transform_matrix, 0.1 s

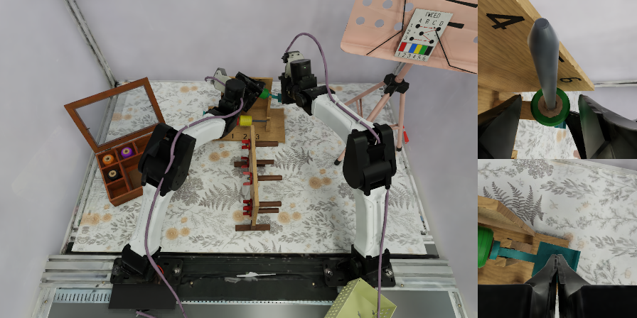R 580 -117 133, 79 18 -58, 23 -97 0, 0. L 582 -14 149, 91 -31 -27, 10 -46 88, 61. Camera -125 44 896, 50 0 -87, 1 -100 1
right matrix: 0.565 0.229 0.793 0.580 0.135 -0.973 0.185 -0.117 0.814 0.002 -0.581 0.133; gripper: 0.000
left matrix: 0.395 0.102 0.913 0.582 0.831 -0.465 -0.307 -0.014 0.393 0.880 -0.269 0.149; gripper: 0.061

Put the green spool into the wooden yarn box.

right matrix: 0.600 0.229 0.767 0.573 0.142 -0.973 0.179 -0.118 0.787 0.002 -0.616 0.123
left matrix: 0.394 0.104 0.913 0.582 0.832 -0.462 -0.306 -0.015 0.390 0.881 -0.268 0.149
